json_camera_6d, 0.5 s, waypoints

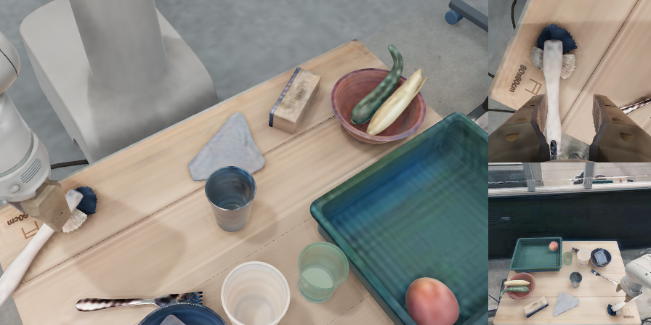R -282 70 674, 1 53 85, 88 40 -26, 62. Camera 707, 0 -55 -84
{"arm": {"position": [-0.282, 0.070, 0.674], "rotation": [0.473, -0.753, 0.458, 0.881, 0.396, -0.258], "gripper": 0.062}}

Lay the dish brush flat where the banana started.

{"arm": {"position": [-0.320, 0.100, 0.692], "rotation": [0.459, -0.744, 0.485, 0.889, 0.381, -0.256], "gripper": 0.063}}
